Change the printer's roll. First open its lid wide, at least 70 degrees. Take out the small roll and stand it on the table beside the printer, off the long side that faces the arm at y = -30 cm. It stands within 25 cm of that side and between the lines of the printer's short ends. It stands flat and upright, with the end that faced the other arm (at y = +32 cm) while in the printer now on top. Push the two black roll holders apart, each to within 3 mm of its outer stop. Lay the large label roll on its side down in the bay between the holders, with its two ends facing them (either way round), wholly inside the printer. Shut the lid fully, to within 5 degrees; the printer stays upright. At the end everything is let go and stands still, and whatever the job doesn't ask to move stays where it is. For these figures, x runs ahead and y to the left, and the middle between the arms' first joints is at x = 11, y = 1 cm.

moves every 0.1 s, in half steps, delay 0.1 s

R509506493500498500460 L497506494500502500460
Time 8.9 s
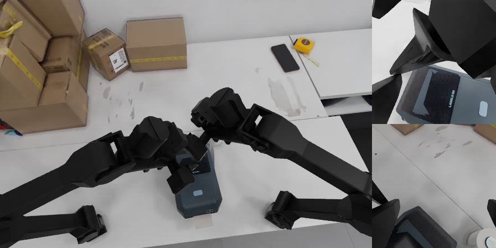C562 R504645327441566547562499579083 L503647306566567533544501410085

R515510485500498498460 L493510489500502502460
R522512484500498498460 L491512485500504502460
R523510486500500498460 L489510485498504502460
R523510486500500498472 L489512485498504502472
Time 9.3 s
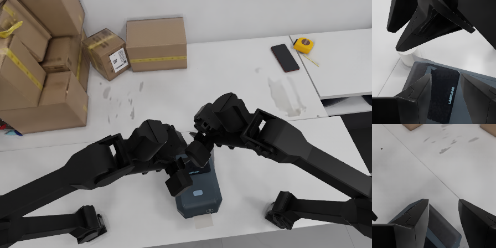C562 R507647323440567544559500581014 L502649304566568533543502410016

R521510486500500498486 L491512485498502500483
R523512486500498498500 L491512485500502500500
R524512484 L491510485500504502500
R524512484500500498500 L491510485
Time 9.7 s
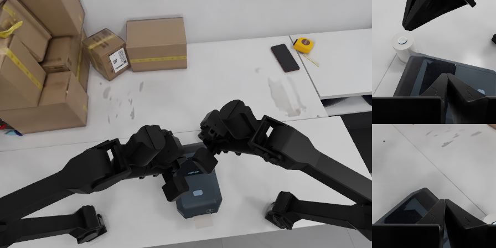C562 R510649320440568542557500582000 L501651302566568531541501409000

R524512484500500498500 L491510485498504502500
R517506493 L493508489
R517506493500500498500 L493506489
R519508490 L491510485
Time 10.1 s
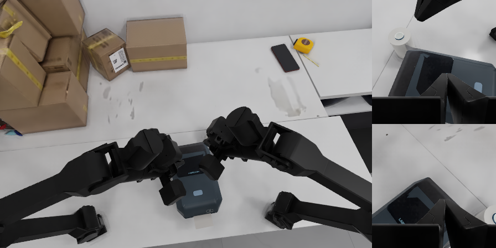C562 R513651316440568541556500583000 L499653300566569529540502408000

R524510484500500500500 L489512485498502502500
R524512484500498498500 L489512485498504502500
R523512486 L491510485
R521510486 L491514485498504502500
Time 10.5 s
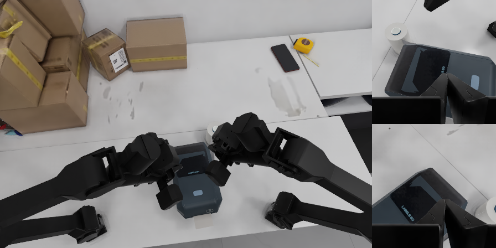C562 R517653313439569539554500584000 L497655297566570528538501408000

R523512486500500498500 L489510485
R521510486 L491510485500504500500
R521510488500498498500 L491512485
R521512486 L489512483498504502500
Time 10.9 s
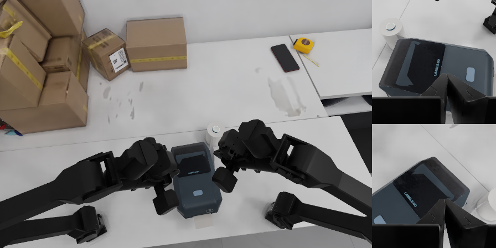C562 R521656309439570537552500585000 L496658294566570526535501407000

R523512486502500498500 L489510485
R524512484500500498500 L489512483498504502500
R523512486500500498500 L489514485
R521510486 L489514483498504502500
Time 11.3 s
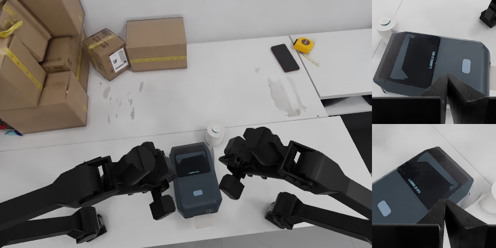C562 R525658305439571536550500586000 L494660291566572524533501406000

R521510486500498498500 L489512483
R521510486 L489510485498504502500
R521510488 L491510485
R517510487500500498500 L491510487500504502500
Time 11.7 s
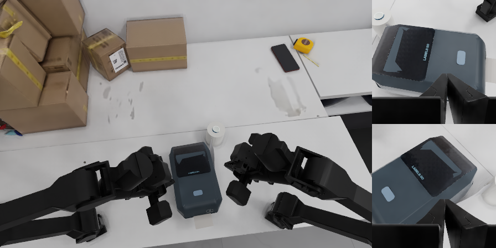C562 R528660302439572534549500587000 L492662289565572522532501405000

R517508491 L493510489
R515508493 L493508491
R515506493502500500500 L493508491498502500500
R512504495 L493508489
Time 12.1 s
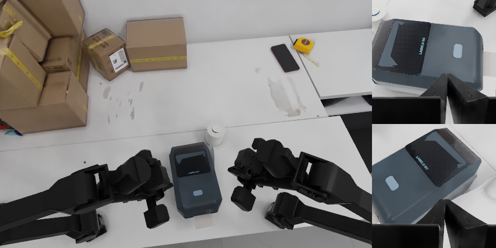C562 R531662299439572533547500588000 L491664287565573521530501404000

R510504497502500498500 L495506490
R510504495 L495504491500502502500
R510504497 L495504493
R510504499 L497504494
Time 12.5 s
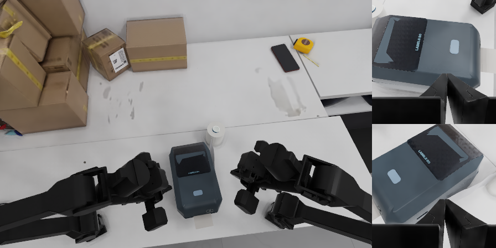C562 R533663297439572532546499589000 L490665285565573520529500404000

R508504499 L497504494
R508504499500500500500 L496504496500502500500
R508504499 L494504495
R510502499 L495504493
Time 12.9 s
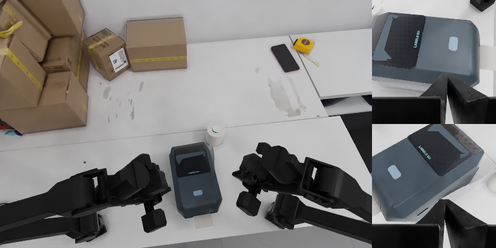C562 R534664296439572531545500589000 L490666285565573520528501404000

R508502497 L497502494
R508504499 L496504496498502500500
R508504499 L494504495
R508502499500502498500 L494504495
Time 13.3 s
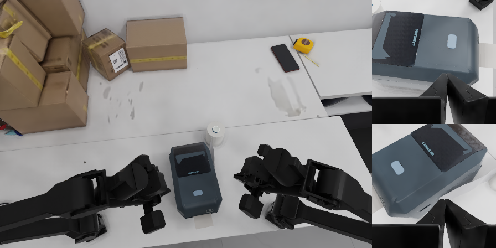C562 R535664295439572531545500589000 L489667284565574519527500404000

R508504499 L497504494
R506500501 L496502496
R504500502
R504498504
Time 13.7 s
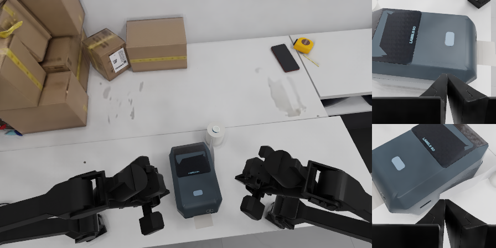C562 R536665294439573531545500589000 L489667283565574518526500404000

R504498504
R502500504
R502498504
hold
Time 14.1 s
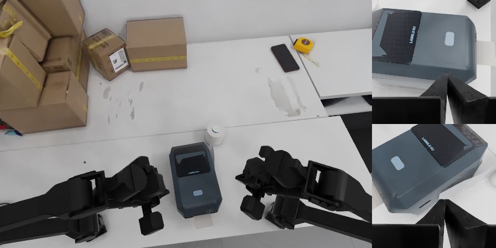C562 R536665294439573531545499589000 L489667283565574518526500404000

hold
hold
hold
R498512498502496500500 L500512500
R496522496502494502500 L500524498
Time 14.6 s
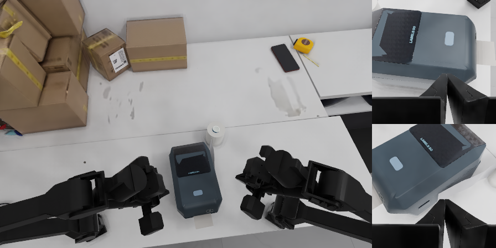C562 R536665294439573532546499589000 L488667283565574518526500404000

R493530493500494502500 L498530498500498500500
R494522495 L498522498
R494524495500496500500 L498522500500498498500
R494526495500494502500 L498526498502498498500
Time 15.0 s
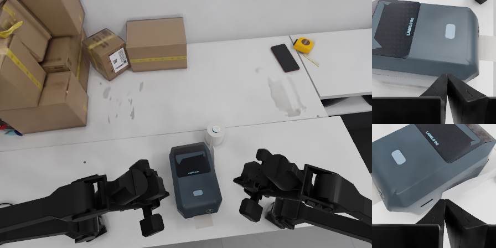C562 R535670293437572530542499591000 L488673282566573519527500404000

R494530495500494502500 L498530498502498498500
R494530495500494502500 L500530498
R495528493502494502500 L500528500500496498500
R494528495502494500500 L498528498
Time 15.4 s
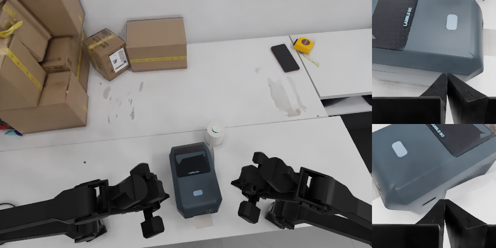C562 R534676292435571528539500592000 L488678282566572520529501404000

R492528495502494502500 L498528498
R494528495500494502500 L498528498500498498500
R494526495 L498526498
R494524495500496500500 L498524498502498498500
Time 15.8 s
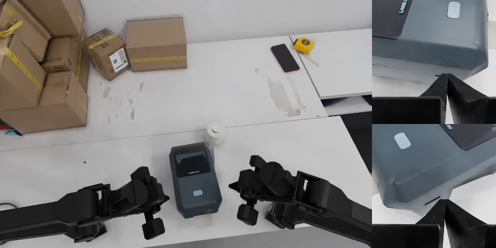C562 R533680291432569526535499594000 L488683282567571521530500405000

R494520495500494500500 L498518500
R496518498 L502516500
R494516497 L504516500
R494516497500498500500 L506516501
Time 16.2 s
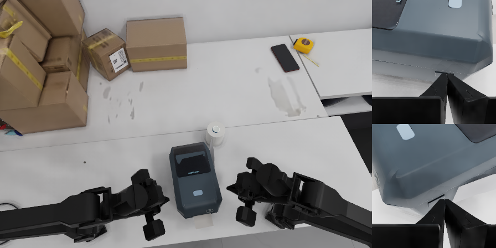C562 R532684291432569524532500595000 L488686282567570523531501405000

R494512499 L504516500
R496514500500498500500 L504514500
R496512500 L504512500
R496512500 L502510500500498500500
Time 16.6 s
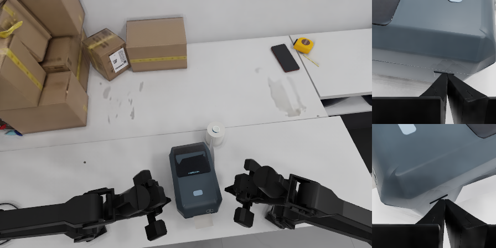C562 R531686290431569524532500595000 L489689282567570523531501405000

R494510497 L502510500
R496506500 L500508500
R496504500 L504506502
R494502497500498500500 L508502503
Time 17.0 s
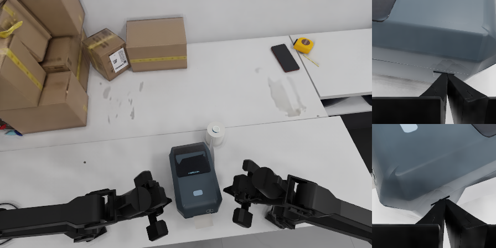C562 R530687290431568523531499595000 L489690282567570523532501405000

R492502497 L510500501
R492502501 L508500501
R492502497 L508500501
R492500497 L508500501
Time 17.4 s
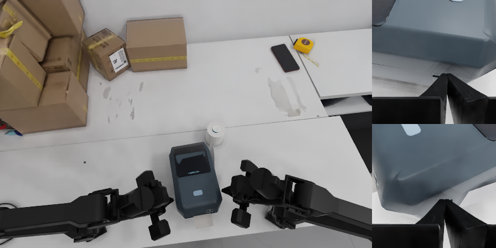C562 R529687290430568523530499595000 L491691282567570523532501405000

R494500497 L508498501
R494502497500498500500 L506500501
R492500495 L506502501
R494504495 L506500501
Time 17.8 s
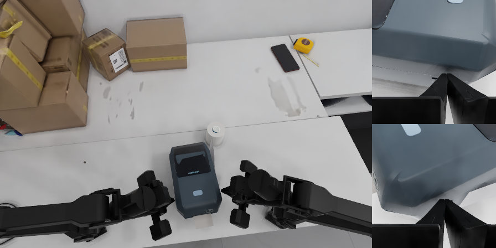C562 R528687290431569524531498595000 L491690282567571523532501405000

R496504498 L504498500
R494504497 L504496500
R494502497 L506494501
R496504498 L506496501
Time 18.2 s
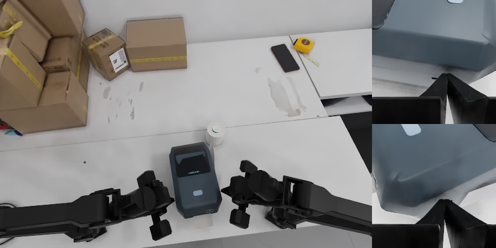C562 R528687290431569524531498595000 L491690282566571524532502405000

R496504498 L504496500
R496504498 L504496500
R494502497 L504496500
R496502498 L504496500
R496504498 L506496501
R496504498 L506496501
R494502497 L504496500
R494502497 L504496500
R496502498 L504494502
R496500498 L504494502
R494492499 L504484502
R496484502 L504478504
R496472504 L503470506
R493466505 L503464508
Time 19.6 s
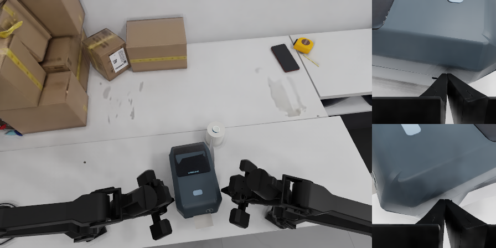C562 R528686290433570523531498595000 L491689282565572523532501405000

R493468505500500502500 L503468508
R493470505 L503468510500498496500
R493468507500502502500 L503466510
R493470505 L503468510
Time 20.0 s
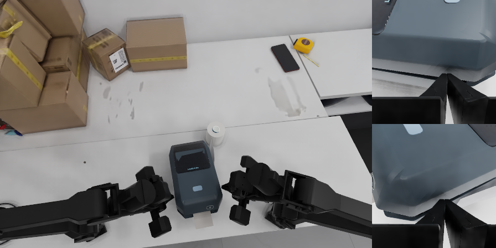C562 R528681292433570524532498595000 L491684284565572523532501405000

R493468507 L503468512500498496500
R493470509500500504500 L503468512502496498500
R493470507 L503470512
R493472507500502504500 L501472514
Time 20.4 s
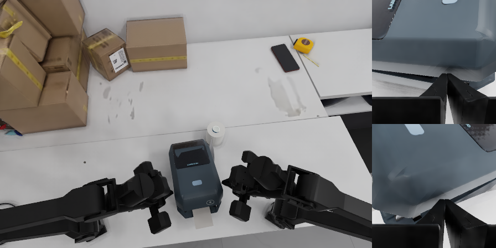C562 R528676294433570526535498594000 L490679286564572525535501406000

R493472511 L501470516500498496500
R493472509 L503472514
R493472509498500502500 L501474516500496498500
R491472511 L500474518
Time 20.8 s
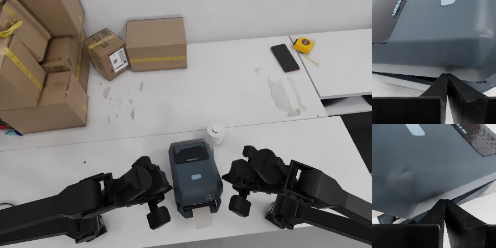C562 R527672297434570528536498593000 L490675288565572525536500407000

R491476511500502502500 L503474516502496498500
R493476513 L502474518
R491474513500500502500 L500476520500496498500
R491476513498502504500 L500476518
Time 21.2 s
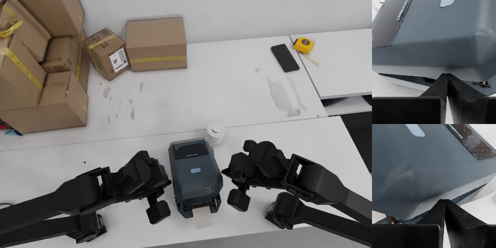C562 R527667300435570530540498592000 L489670292564572527538500408000

R493478513 L500478518500496498500
R493478515500500502500 L500476522
R491476513 L502480520502498498500
R491480515500500502500 L502480520502496498500
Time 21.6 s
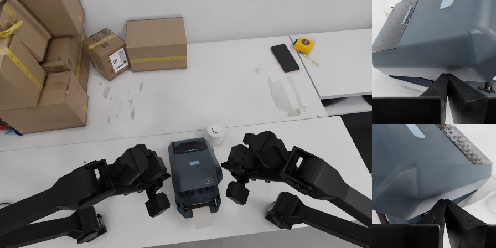C562 R526664303435570531541498591000 L489667295564572528541500409000

R490478517498502502500 L500480522
R491482515 L500482522500496498500
R491482515500500502500 L500482522
R490484517500500502500 L500480524500496498500
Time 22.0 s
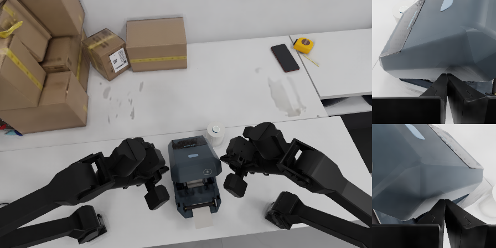C562 R525660308437570533544498590000 L488663300563572530544500410000

R490484517 L500484522
R490486517498500502500 L502484522502496500500
R490486519498502502500 L502484526
R490488517 L500486524500498498500
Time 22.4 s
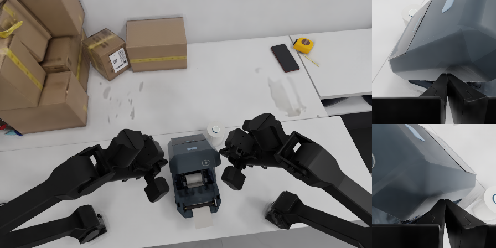C562 R525658312437570534546498589000 L487661304562572532546500411000

R490488519500500502500 L500488524500496498500
R488490521 L502486526
R490490519498500502500 L502488524500498498500
R490492519 L500490524500496498500
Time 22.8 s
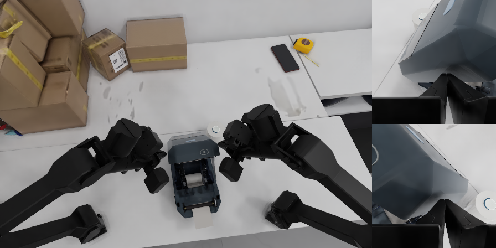C562 R524655318438570536549498587000 L486658310561571535549500413000

R488492519498500502500 L500492526
R488492519 L502490524500498498500
R488496519498500502500 L502492524500498500500
R488496521 L500494526500496500500
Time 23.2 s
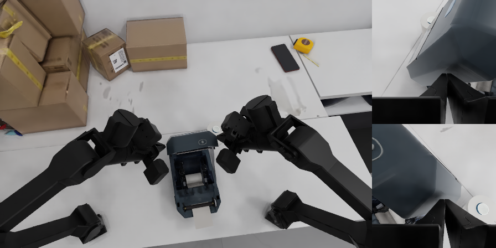C562 R523654322439570537551498586000 L485657314560571536552500414000

R488498519498500502500 L502496522
R488498519 L502496524500500498500
R488500521498500500500 L502498526500498498500
R488498519 L502498524
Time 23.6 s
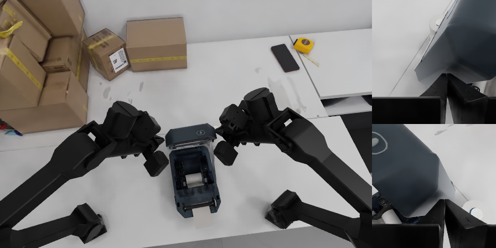C562 R522653327440570539553499585000 L485656319559571538554500416000

R488500519 L502500524500498500500
R488502521498498502500 L502502524
R488504517 L502502522500500500500
R488504517498500502500 L502504522498500498500
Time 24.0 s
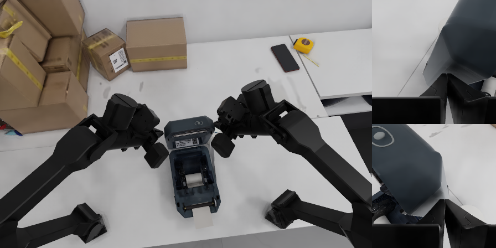C562 R521653333441570540554499584000 L483656325558571540557501418000

R489504515 L502502520498498498500
R489504513 L502502518
R489504511 L505502516
R491504509498498502500 L503504514
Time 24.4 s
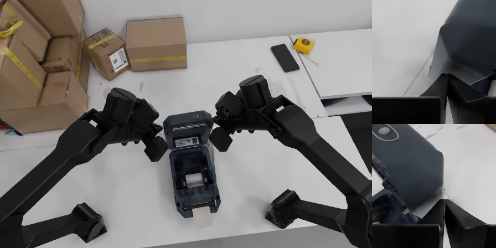C562 R520654337441570540555499583000 L483656329557571541559500419000

R491504507 L503504512500500500500
R491506507 L503504510
R491506505 L503504510
R492504501 L503502506
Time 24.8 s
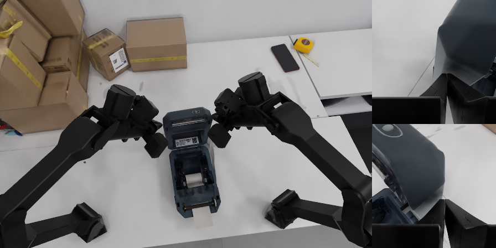C562 R520654339441570541556499583000 L482656332557571542559500420000

R496502500498498500500 L502502502
R498504500 L500502502500500500500
R500504502 L498504502
R500504502498500502500 L498502502
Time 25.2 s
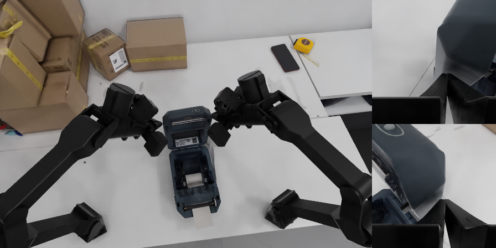C562 R520654340441570540556500583000 L482657332557571541559500419000

R502502500 L496502502
R504502500 L492502499
R506502501 L492502497500498500500
R510502501 L492502497
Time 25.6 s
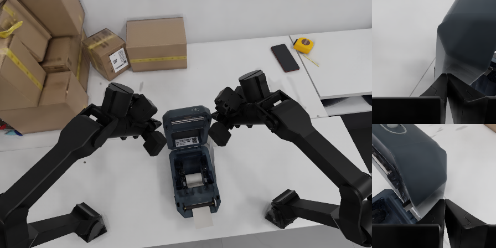C562 R520655340439570539555501584000 L481657332558571541559499419000

R510502501 L492502497
R510502501500502500500 L490502499
R508502501 L490502497
R506502501 L494502497
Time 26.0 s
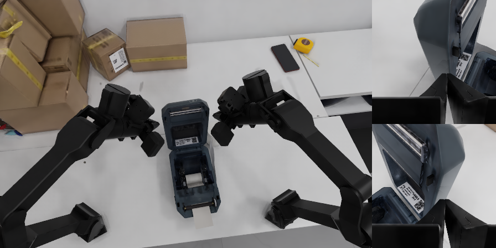C562 R522655340440570539555501583000 L480657332557570542559499420000

hold
hold
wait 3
R505502494500500500540 L503504488498502504540
R509504491500502500540 L508508479495504506540
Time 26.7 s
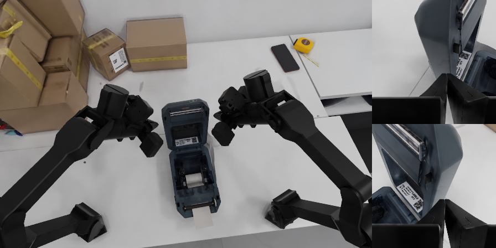C562 R523655340440569539556502583008 L480657331557571541559499419008

R511506489500502500540 L510510473495506508535
R511504489500502500525 L510510475495504510514
R511504489500502500508 L508508477495504510500
R511504489500502500505 L510508477495506508500
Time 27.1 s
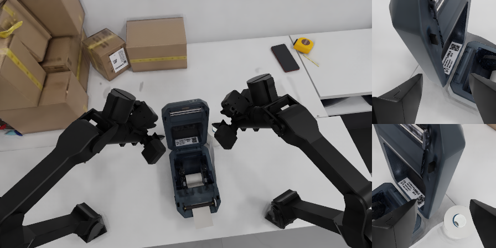C562 R525655337440569540556501583055 L481659325554576537556500417044

R511506489 L510510475495506510500
R513504489500502500500 L512512473495506510500
R513504489 L510510475495506510500
R511504489500502500500 L510512475493506509500
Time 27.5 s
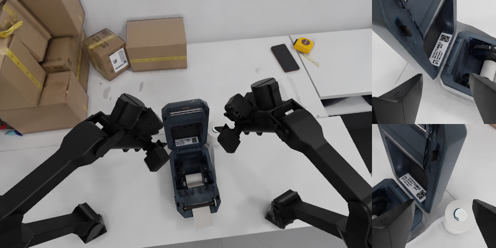C562 R527656336440569541557501582055 L483661321551579532552501415044

R511504487500502502500 L512510475493506509500
R509504491 L510508481495504508500
R513506489502504500500 L511510485495506510500
R516506483 L516514483495508512500
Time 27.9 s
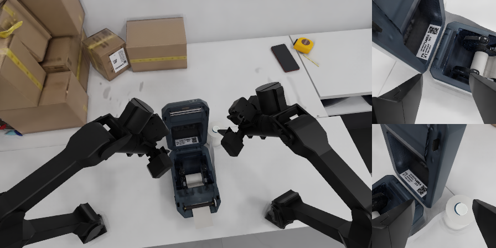C562 R529656333440568542558501581055 L485662316548584527549500413044

R518506480500504500500 L518516482493508513500
R520506480 L518514482493508513500
R518506480500504502500 L518514483493508511500
R516506477 L519514488493508511500
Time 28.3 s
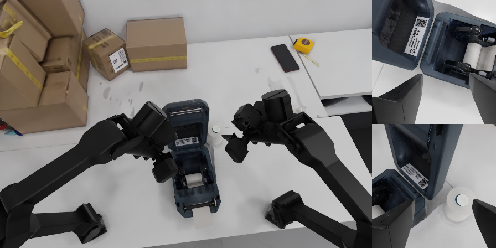C562 R533658329441568544560501580055 L489666312541589519542500409044

R516506477500504502500 L519516492493508513500
R518506478 L521514492495508514500
R518504476502504500500 L521514492495508512500
R516506475 L519516492493508513500
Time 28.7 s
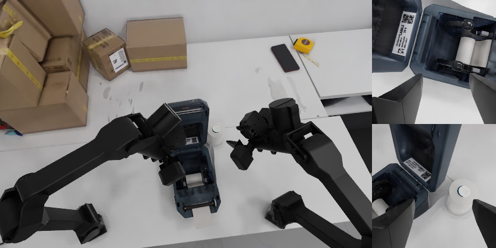C562 R536658324441567545562501579055 L493669310534593513538500407044

R514506475500504500500 L519516494493508513500
R514504475500504502500 L521516494493508513500
R514504475 L522516496493508511500
R514504475500504500500 L520516496493508513500
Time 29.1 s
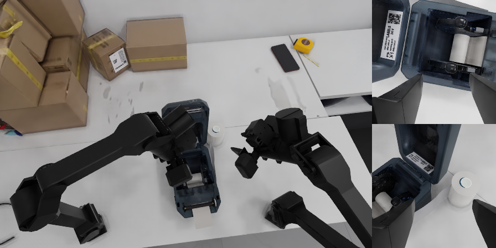C562 R539659320442566547563501577055 L496671309527596507533498406044

R514504473500504500500 L518516496493508513500
R514504473502504502500 L521514494493508513500
R514504475 L520514496493508511500
R512504477500504500500 L518514496493508511500
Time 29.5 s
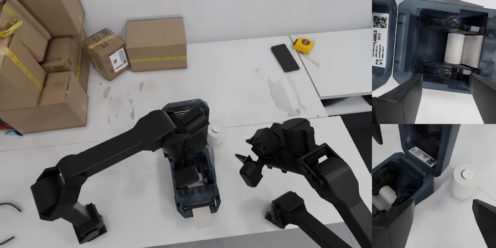C562 R541659314442565549565500576055 L500674308519598501528496404044

R510504479 L516512495495508510500
R510504483500504500500 L514512497495506510500
R509502485 L512510497495506508500
R507502487 L510508497497504508500
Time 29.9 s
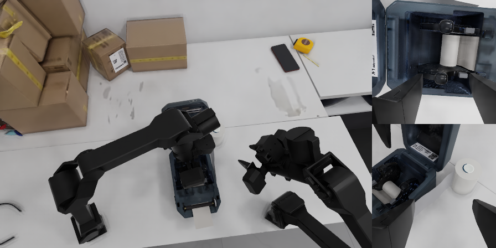C562 R543660310443565550566500575055 L503677307512599497524494403044

R507502489500502500500 L510506499497504506500
R507502489 L510506499497504506500
R507502489500502500500 L508508499497504506500
R507502491 L506506499497502506500
